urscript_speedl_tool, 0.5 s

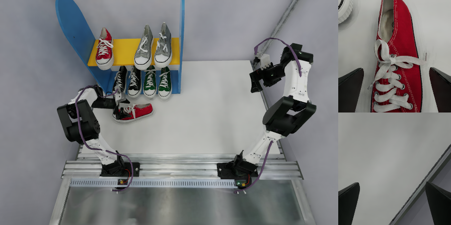R 460 671 506, -23 89 39, 87 1 50, 85. L -255 769 436, 84 50 19, 21 3 -98, 86. Camera 859, -2 88 47, 100 3 0

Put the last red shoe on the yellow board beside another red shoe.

speedl(in_tool([0.000, 0.000, 0.000, 0.00, 0.00, 0.00]), a=5) # right
rq_move(0) # right
speedl(in_tool([-0.061, 0.028, 0.040, -0.06, 0.01, -0.10]), a=5) # left
rq_move(0) # left
